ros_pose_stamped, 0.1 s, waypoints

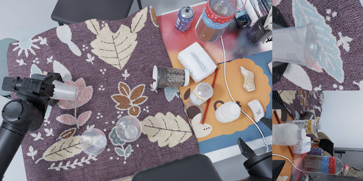R 144 -366 110, 91 37 -18, 37 -93 0, 108. L 495 266 26, 10 -14 -99, 88 -44 15, 71. Camera 159 40 1030, 23 -7 -97, -30 -95 0
right_pose: {position: {x: 0.1435, y: -0.3659, z: 0.1103}, orientation: {x: -0.752, y: -0.147, z: -0.631, w: 0.121}}
right_gripper: {position: 0.1078}
left_pose: {position: {x: 0.4954, y: 0.2657, z: 0.0259}, orientation: {x: 0.850, y: 0.520, z: 0.008, w: 0.084}}
left_gripper: {position: 0.0712}

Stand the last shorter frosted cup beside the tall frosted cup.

right_pose: {position: {x: 0.1444, y: -0.3665, z: 0.1110}, orientation: {x: -0.753, y: -0.146, z: -0.630, w: 0.124}}
right_gripper: {position: 0.1074}
left_pose: {position: {x: 0.4954, y: 0.2657, z: 0.0559}, orientation: {x: 0.848, y: 0.522, z: 0.014, w: 0.089}}
left_gripper: {position: 0.0673}
